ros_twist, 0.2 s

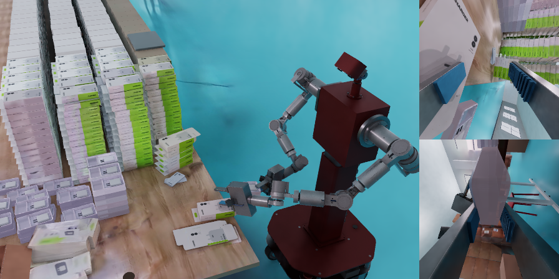R 398 -52 -1, 92 38 10, 12 -1 -99, 27. L 627 21 90, 49 -79 -37, 20 -32 93, 63. Base. Head 0 54. Camera 1168 1294 1339, -30 -77 -56, -93 36 0

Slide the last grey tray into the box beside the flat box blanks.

right_twist: {linear: {x: 0.004, y: 0.044, z: -0.005}, angular: {x: -0.02, y: -0.02, z: 0.00}}
right_gripper: {position: 0.022}
left_twist: {linear: {x: 0.006, y: 0.006, z: -0.006}, angular: {x: 0.01, y: -0.02, z: 0.00}}
left_gripper: {position: 0.064}
cmd_vel: {linear: {x: 0.000, y: 0.000}, angular: {z: 0.00}}
head: {pan: 0.00, tilt: 0.00}
